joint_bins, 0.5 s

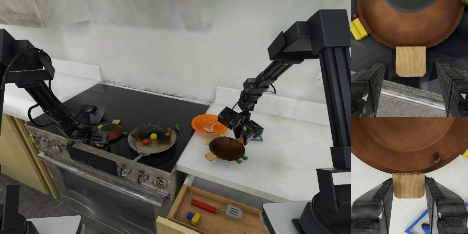R joints 1 39 7 0 41 -119, 444 -300 58, 0 -1 -100, 88 47 0, 34. L joints 2 47 15 42 -17 -28, 521 285 20, 62 -17 -76, -22 -97 4, 58. Camera -186 16 596, 84 -6 -54, -8 -100 0

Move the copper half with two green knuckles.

129 141 117 127 127 108 0 128 128 128 128 128 128 225
